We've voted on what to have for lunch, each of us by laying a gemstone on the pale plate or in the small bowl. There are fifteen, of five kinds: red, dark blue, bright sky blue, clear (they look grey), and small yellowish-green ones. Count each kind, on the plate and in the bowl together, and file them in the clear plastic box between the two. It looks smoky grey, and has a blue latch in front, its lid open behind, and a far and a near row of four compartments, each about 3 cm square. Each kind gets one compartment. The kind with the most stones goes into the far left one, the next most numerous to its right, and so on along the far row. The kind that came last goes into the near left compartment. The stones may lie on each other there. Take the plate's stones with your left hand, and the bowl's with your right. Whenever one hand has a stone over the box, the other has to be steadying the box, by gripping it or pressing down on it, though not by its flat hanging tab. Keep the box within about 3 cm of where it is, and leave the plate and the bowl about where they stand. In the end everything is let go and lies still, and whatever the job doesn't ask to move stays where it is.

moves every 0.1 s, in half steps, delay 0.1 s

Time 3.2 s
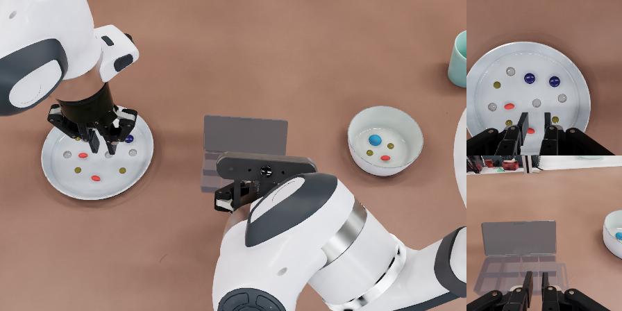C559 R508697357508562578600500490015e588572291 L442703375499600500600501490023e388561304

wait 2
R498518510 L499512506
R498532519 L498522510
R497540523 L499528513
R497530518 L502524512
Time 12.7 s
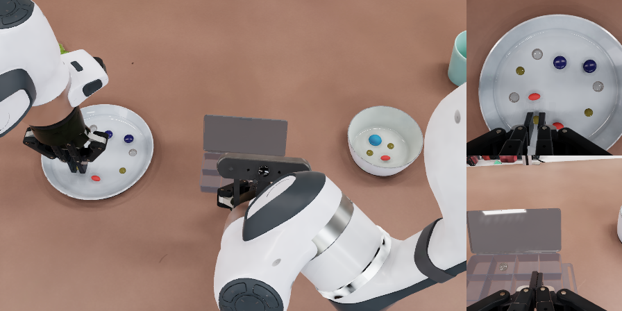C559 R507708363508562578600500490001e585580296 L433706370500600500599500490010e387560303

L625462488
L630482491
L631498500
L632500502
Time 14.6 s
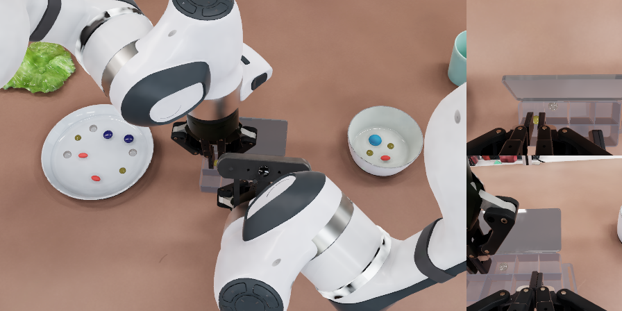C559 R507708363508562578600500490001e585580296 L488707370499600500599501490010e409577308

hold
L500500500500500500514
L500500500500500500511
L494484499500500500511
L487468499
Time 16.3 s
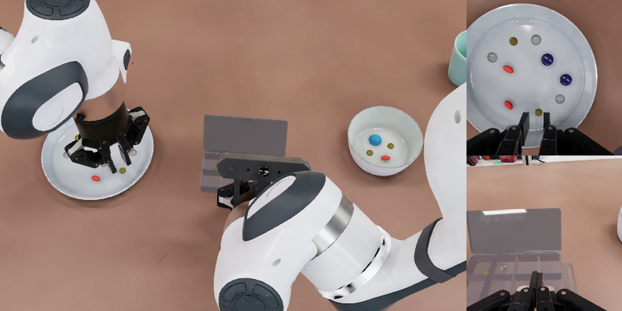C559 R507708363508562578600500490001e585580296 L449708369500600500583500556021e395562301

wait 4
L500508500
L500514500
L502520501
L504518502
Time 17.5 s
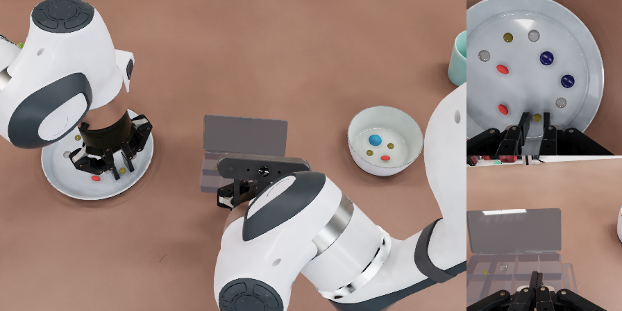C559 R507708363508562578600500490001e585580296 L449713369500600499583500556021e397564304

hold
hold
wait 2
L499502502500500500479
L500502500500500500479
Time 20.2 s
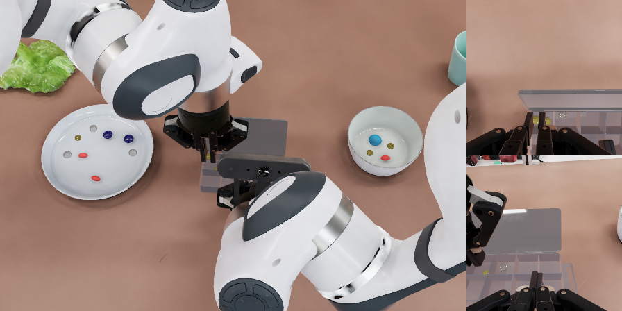C559 R507708363508562578600500490001e585580296 L485708373500600500600500490019e407576309

L484462497500500500507
L442462503499492502500
L408476511498482499500
L377498528498468499500
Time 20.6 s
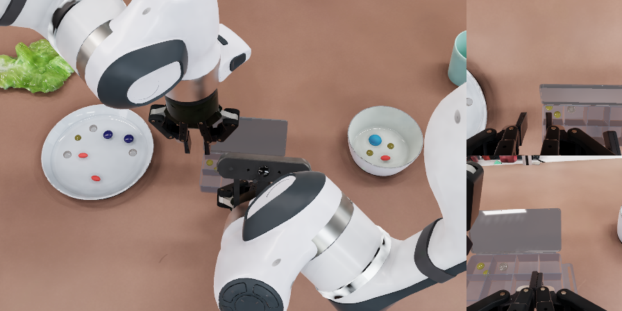C559 R507708363508562578600500490001e585580296 L471702376499600500600501500027e401570307

L373502537499458497500
L386506538500460500500
L399508537501464498500
L422516530501474498500
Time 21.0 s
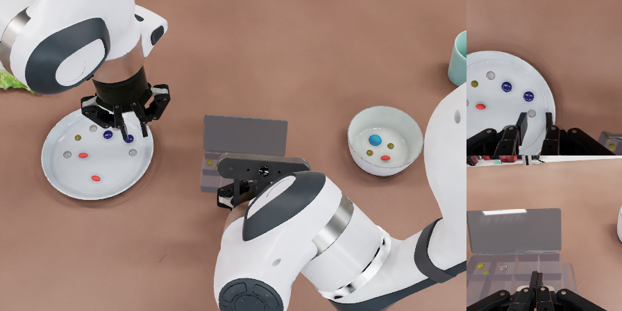C559 R507708363508562578600500490001e585580296 L450703383499600500597501525027e394566307

L437520525501484498500
L468522514500492500500
L488524508
L501514503
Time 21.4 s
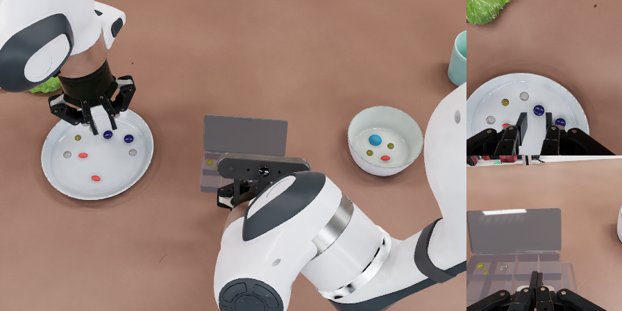C559 R507708363508562578600500490001e585580296 L441707387499600500594501533027e392566309

L502504501
hold
hold
hold
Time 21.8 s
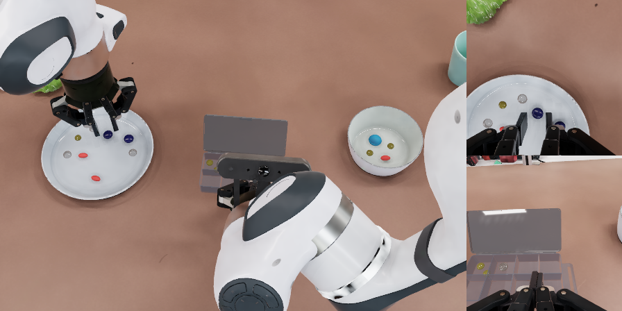C559 R507708363508562578600500490001e585580296 L441707387499600500594501533027e392568310

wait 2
L500508500
L500516500
L500520500
L501518503
L501514503
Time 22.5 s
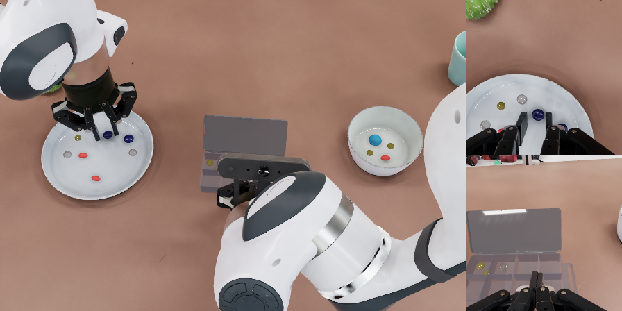C559 R507708363508562578600500490001e585580296 L441711387499600499594501533027e393569310

L500514504
L501514503
L501508503
L501502503
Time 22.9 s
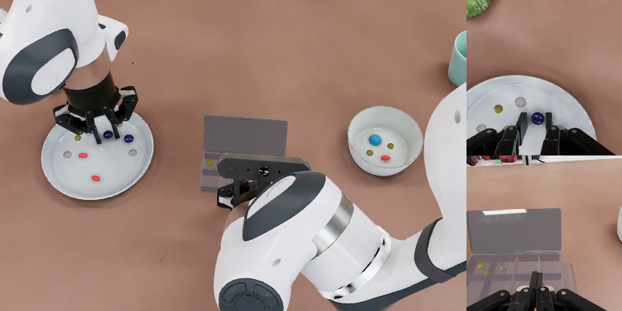C559 R507708363508562578600500490001e585580296 L441712387499600499594501533027e393570311

L501502503
L501502503
L501502503
L501502503
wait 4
L500502500500500500474
L500502500500500500474
L498504499498500499477
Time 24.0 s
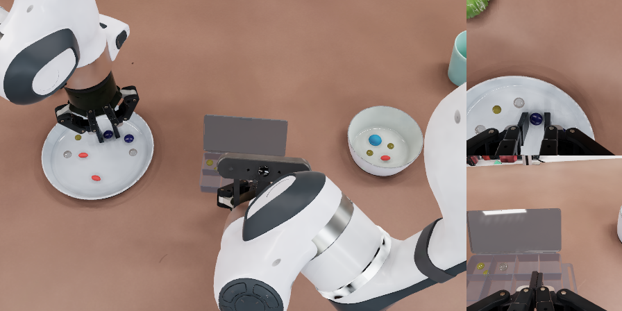C559 R507708363508562578600500490001e585580296 L442712387500600500594500533015e393570311

L493502497498500499485
L498484495498500499485
L503464493499500502485
L542442479500506500490
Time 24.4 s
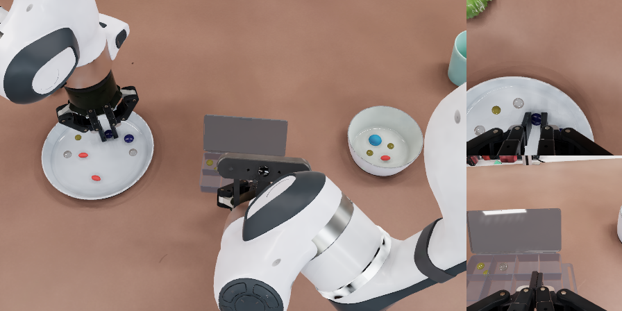C559 R507708363508562578600500490001e585580296 L441711387500600500594500533015e394569310

L581430463500514500490
L615456451498522499490
L622478454499526502490
L625496462500528500490
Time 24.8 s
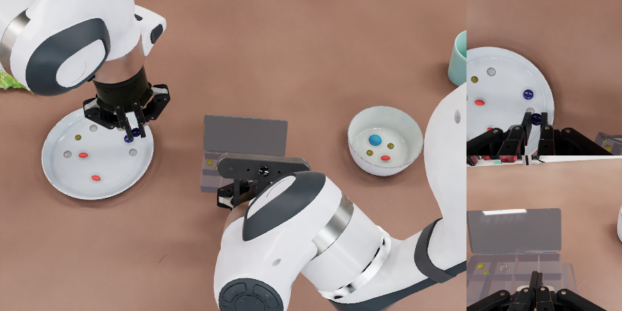C559 R507708363508562578600500490001e585580296 L462702379500600500598500519015e398568306

L629496464500530500490
L630494471498530499490
L631496478499528502490
L622500485500522500490
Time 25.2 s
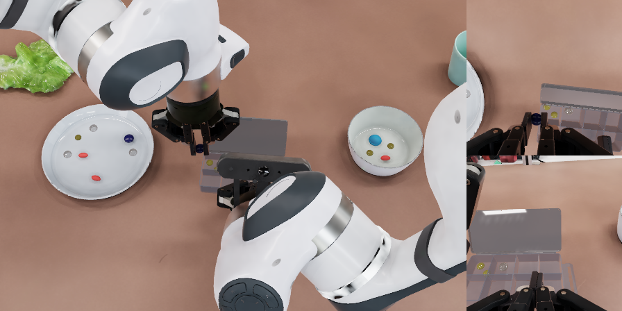C559 R507708363508562578600500490001e585580296 L488702372500600500600500497015e408576307

L612504487500516500490
L586510493498508499490
L571514498
L541518500
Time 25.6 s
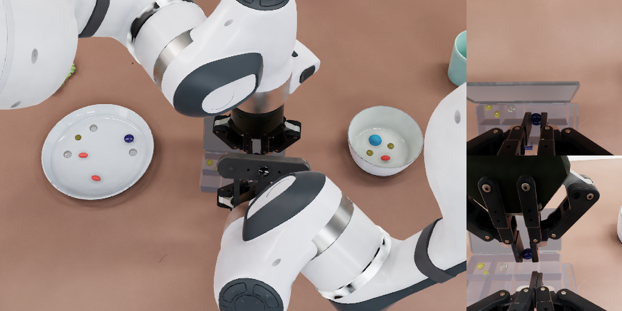C559 R507708363508562578600500490001e585580296 L507706370500600500599500490015e417587308

L522514501
L504502502
hold
hold
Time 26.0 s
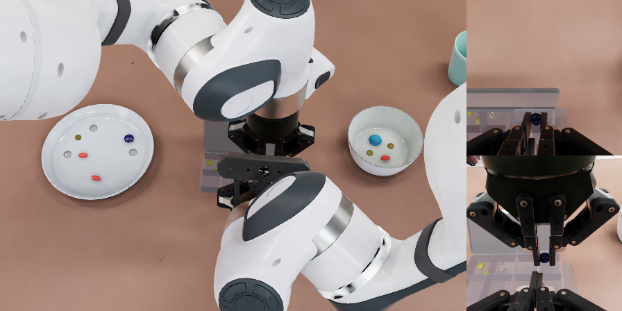C559 R507708363508562578600500490001e585580296 L510708370500600500599500490015e420591309

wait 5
L501498498500500500514
L501498498500500500506
L489484500500500500506
L476470500
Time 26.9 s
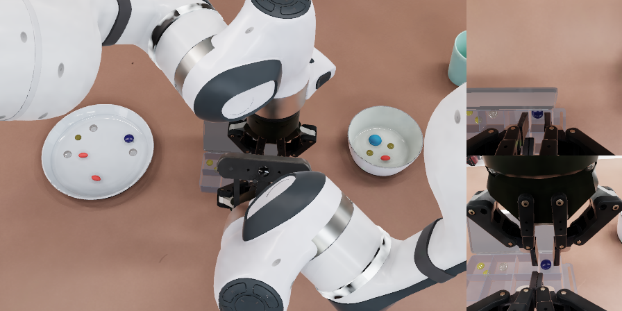C559 R507708363508562578600500490001e585580296 L510707370500600500599500490021e419589308

L435466500500490500500
L401474497500482500500
L375490496500460500500
L370494494501442498500
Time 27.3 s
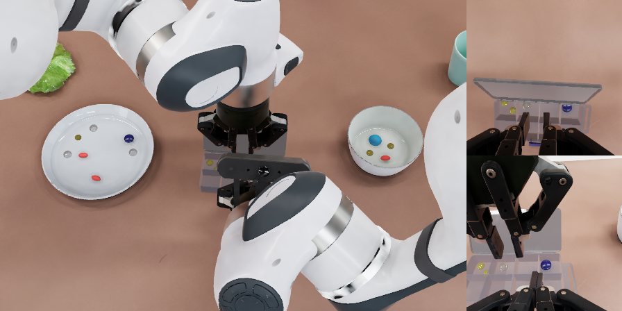C559 R507708363508562578600500490001e585580296 L492702371499600499600501506021e411577306

L369498491501432498500
L368500487501426498500
L369502485500424500500
L374502483502426501500
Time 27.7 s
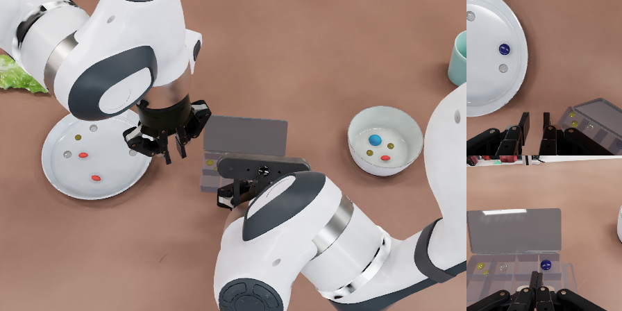C559 R507708363508562578600500490001e585580296 L465702370500600499583501556021e401565301

L386506481502438501500
L396508484501450498500
L421516486501464498500
L435520489500476500500
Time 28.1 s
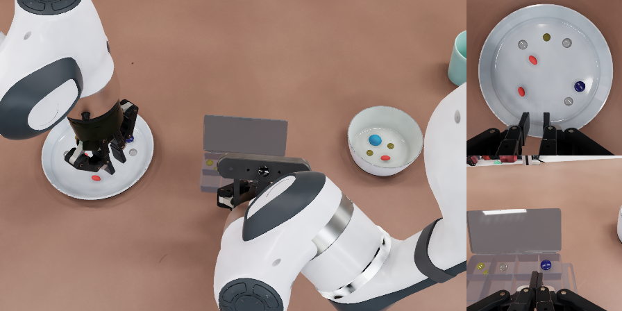C559 R507708363508562578600500490001e585580296 L442704366500600499554501584021e394559297

L466520492500488500500
L485518496
L496512500
L498506499
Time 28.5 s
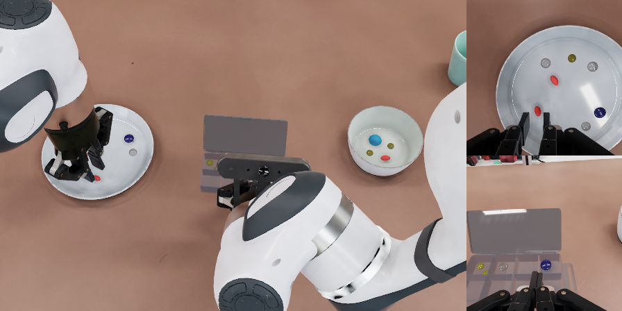C559 R507708363508562578600500490001e585580296 L439707366500600499551501586021e393558297

hold
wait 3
L499508497
L499516497
L500520500
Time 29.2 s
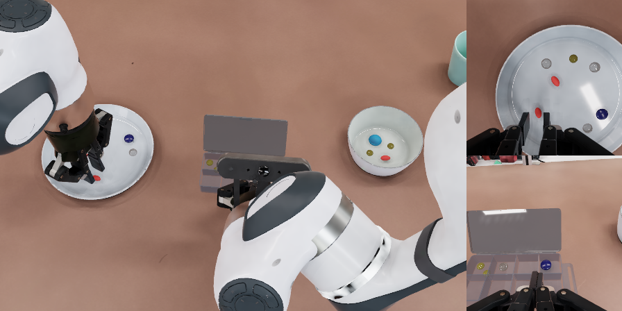C559 R507708363508562578600500490001e585580296 L438708365500600499551501586021e394559297

L501518503
L503514503
L503514503
L501514503
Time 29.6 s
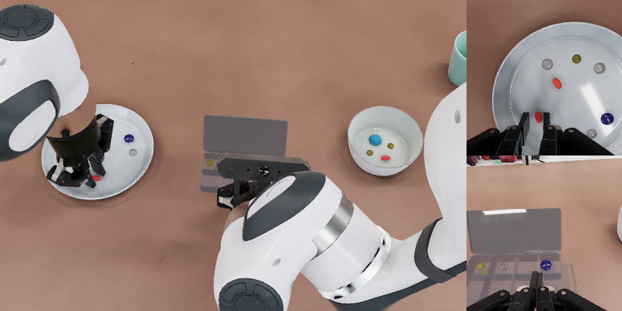C559 R507708363508562578600500490001e585580296 L438711366500600499551501586021e395560299

L502510501
hold
hold
hold
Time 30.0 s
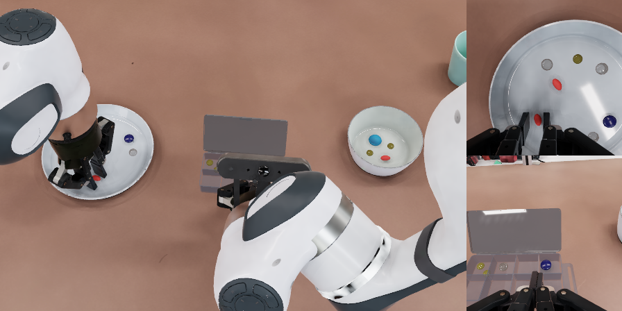C559 R507708363508562578600500490001e585580296 L438713366500600499551501586021e395561300

L501500503500500500479
L502500501500500500479
L500500500500500500483
L500502500500500500491
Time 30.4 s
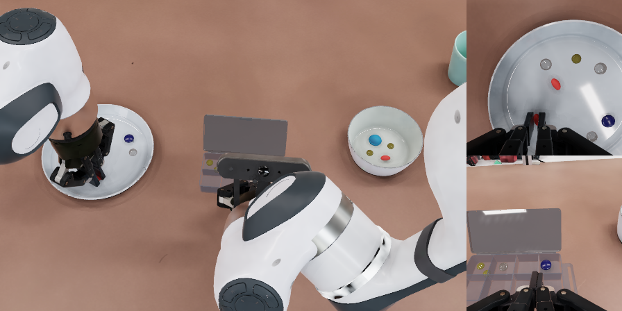C559 R507708363508562578600500490001e585580296 L439712366500600499551500586010e395561299

L506480501500502500491
L510458502500504500491
L553440508500526500491
L591438511499548502491
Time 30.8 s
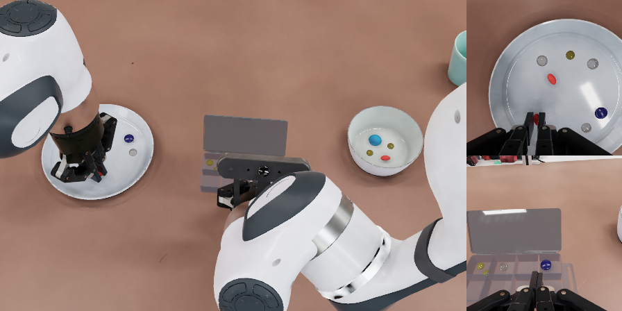C559 R507708363508562578600500490001e585580296 L442705367501600500558500581010e396560299

L631466515499572502491
L635488519499586502491
L637504520500588500491
L636504517500588500491
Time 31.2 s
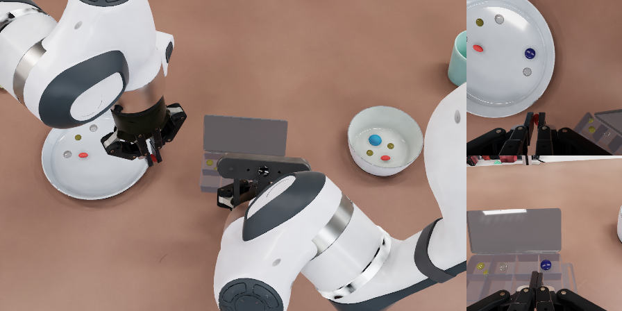C559 R507708363508562578600500490001e585580296 L470701369500600500594500534010e402566301

L631502510499574502491
L622506509501560503491
L596516509501534503491
L576524505500512500491
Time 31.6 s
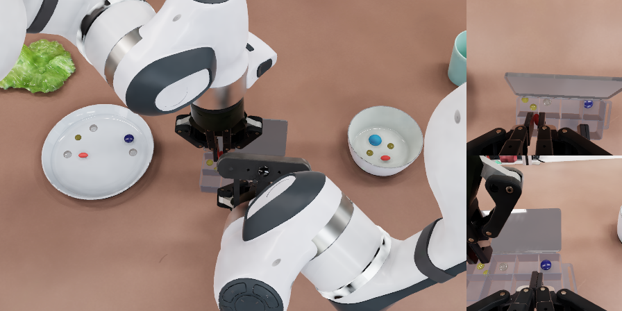C559 R507708363508562578600500490001e585580296 L497704370500600499600500491010e412579307

L537526505
L517524505
L501512503
L500502504
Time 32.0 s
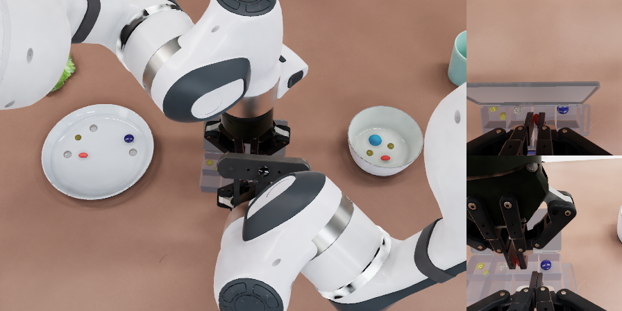C559 R507708363508562578600500490001e585580296 L501708370500600499599500490010e415584309

L500498504
hold
hold
hold
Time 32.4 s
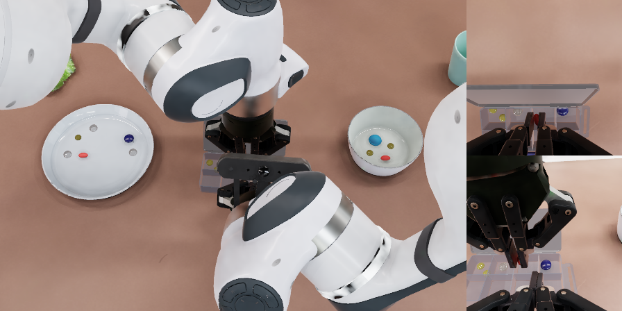C559 R507708363508562578600500490001e585580296 L501708371500600499599500490010e415585309

hold
hold
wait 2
L498500499500500500514
L500500500500500500510
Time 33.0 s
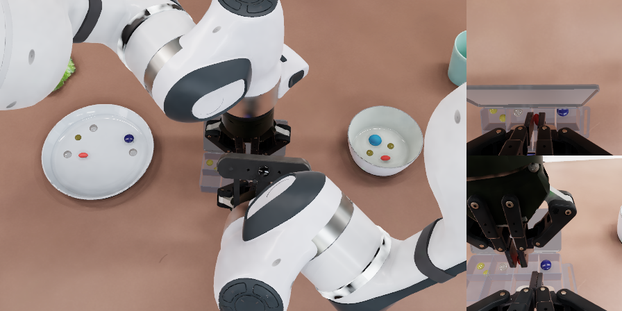C559 R507708363508562578600500490001e585580296 L501708371500600499600500490010e415584309

L489484500500500500509
L480470500
L438464502500510500500
L408472502500520500500
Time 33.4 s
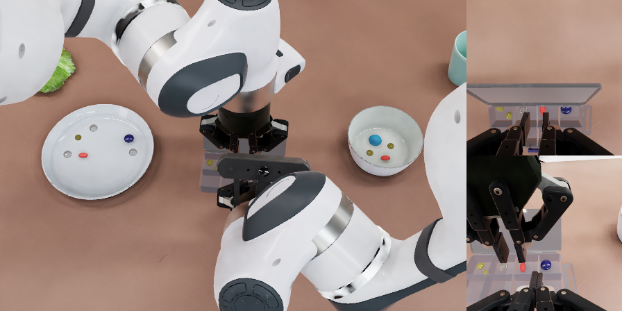C559 R507708363508562578600500490001e585580296 L496703371499600500599501487019e411580308

L378490504498542499500
L374498505499562497500
L373502506499576497500
L372500508501582498500
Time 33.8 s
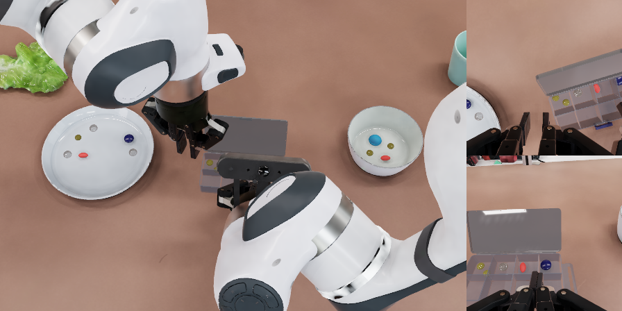C559 R507708363508562578600500490001e585580296 L470702374499600500585501448019e399569307

L375500507501582498500
L377502508499580497500
L388508508499566497500
L400510509498554499500
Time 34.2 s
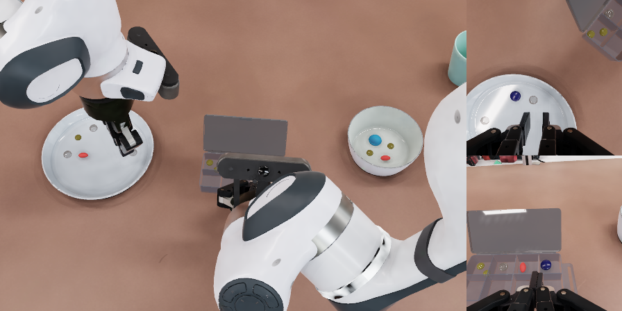C559 R507708363508562578600500490001e585580296 L442703377499600500540500408019e385563307

L426514505500538500500
L443516502501526498500
L467518501501512498500
L483518499
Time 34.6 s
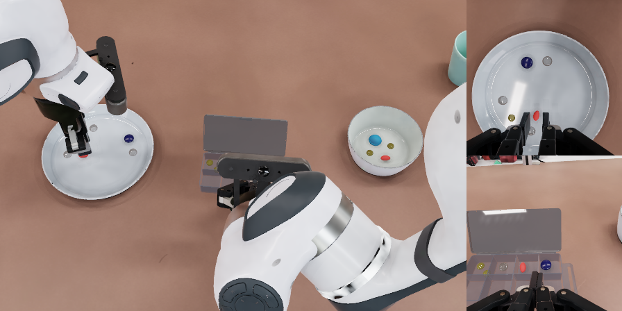C559 R507708363508562578600500490001e585580296 L431706378500600500525500403019e379562308

L500510500
L502504501
hold
hold
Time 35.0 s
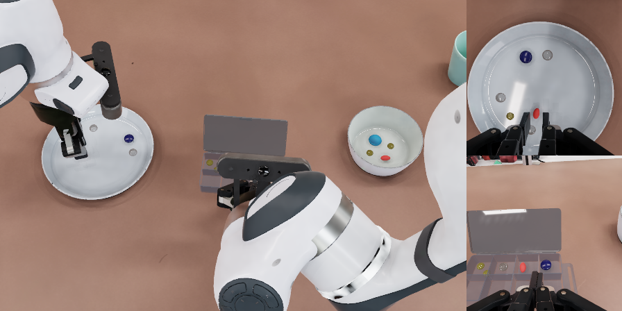C559 R507708363508562578600500490001e585580296 L431707378500600500525500403019e379563309

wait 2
L498508499
L498516499
L500520500
L502518501
L501514503
L499514502
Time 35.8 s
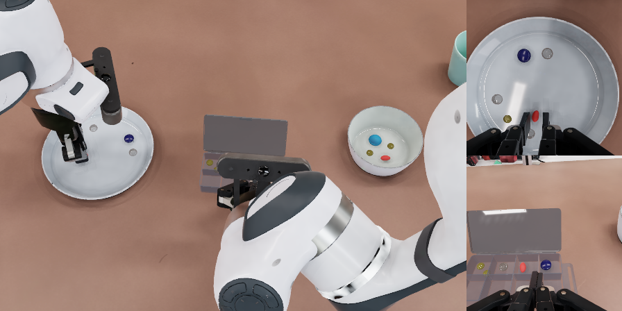C559 R507708363508562578600500490001e585580296 L431711378500600500525500403019e379564310

L501514503
L501508503
hold
hold
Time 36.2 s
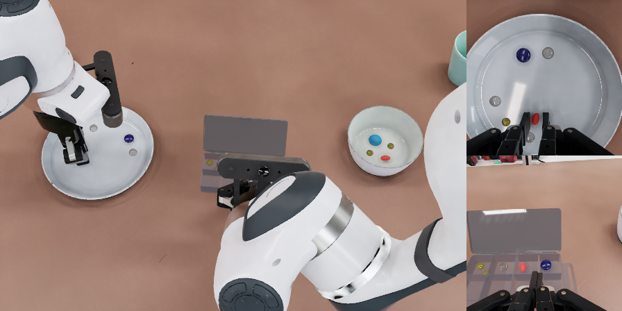C559 R507708363508562578600500490001e585580296 L431712378500600500525500403019e380565311

hold
hold
L500502500500500500481
L500502500500500500481
L500502500500500500485
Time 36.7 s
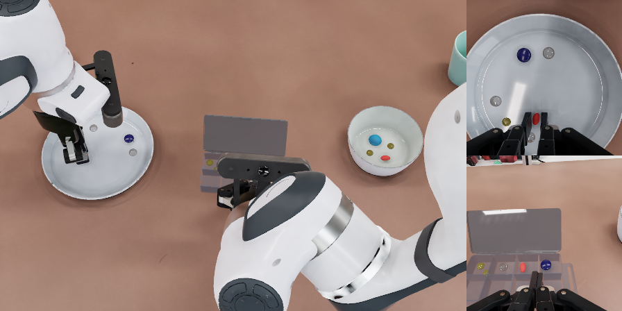C559 R507708363508562578600500490001e585580296 L431713378500600500525500403009e380565311

L500500500500500500491
L507480499500500500491
L512462498500500500491
L553442492500480500491
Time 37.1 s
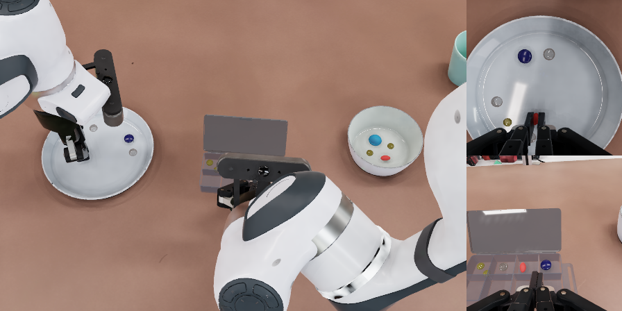C559 R507708363508562578600500490001e585580296 L432710378500600500525500403009e381564310

L587440485498462499491
L626462480498442499491
L632482481499428502491
L631498489499420502491
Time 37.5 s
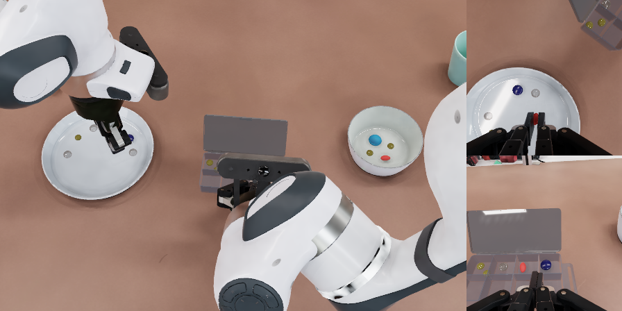C559 R507708363508562578600500490001e585580296 L458701374500600500568500426009e391565306

L635502490500416500491
L634500492500420500491
L632500492499424502491
L625506493497440501491
